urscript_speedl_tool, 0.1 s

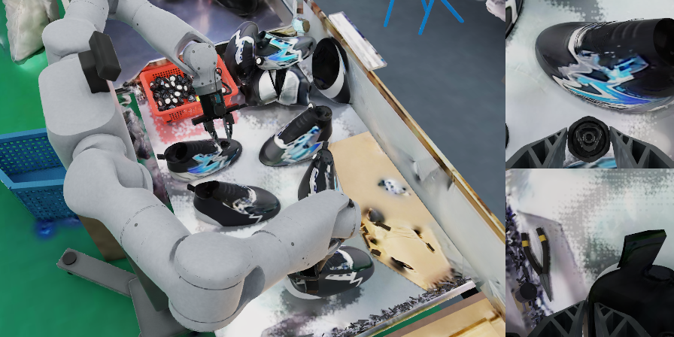R 107 979 395, -17 98 -9, -4 8 100, 5. L -84 1002 825, 26 82 -50, -88 -1 -47, 29. Camera 1146, 0 81 59, 100 0 0

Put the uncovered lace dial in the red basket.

speedl(in_tool([0.000, 0.000, 0.000, 0.00, 0.00, 0.00]), a=5) # right
rq_move(255) # right
speedl(in_tool([-0.130, 0.000, -0.092, 0.00, 0.00, 0.00]), a=5) # left
rq_move(255) # left
